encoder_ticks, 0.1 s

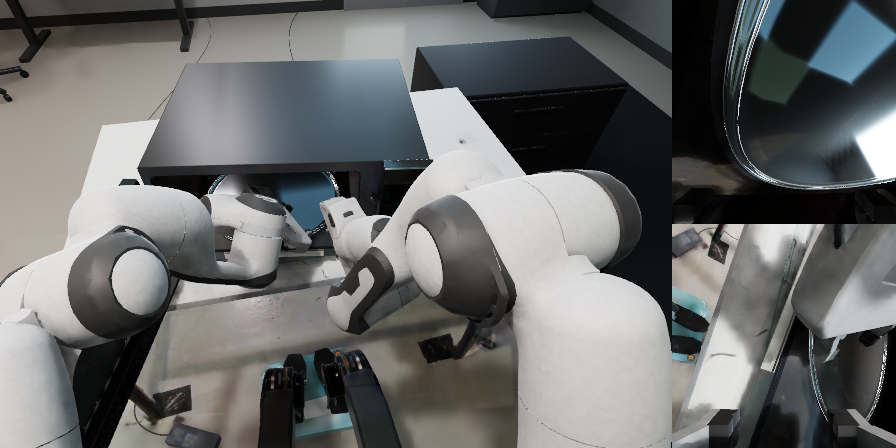R joints 6 33 3 -130 -15 204 -41, 618 -102 121, 63 23 -74, 70 25 67, 48. L joints 6 55 -33 -89 -63 168 -16, 725 -21 98, 42 -65 -63, 88 45 12, 78. Camera 11 -8 854, 67 -10 -74, -15 -99 0
2121,2419,2083,569,1878,4373,1586,48,2115,2672,1668,1036,1328,3959,1871,78

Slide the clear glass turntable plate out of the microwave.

2121,2419,2083,570,1878,4373,1586,50,2111,2687,1667,1049,1328,3963,1877,78
